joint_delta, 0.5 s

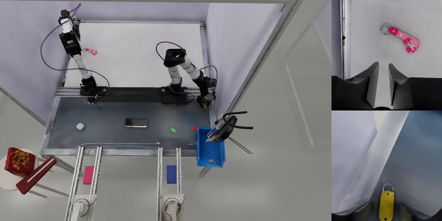R joints -100 77 25 -11 37 49, -120 -533 20, -66 -26 -71, -38 93 0, 46. L joints 21 107 95 -54 5 9, 390 451 156, 41 8 -91, 19 -98 0, 16. Camera -867 -251 1406, 45 1 -89, 1 -100 0

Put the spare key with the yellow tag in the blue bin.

R502505499497490499454 L500500500500500500501
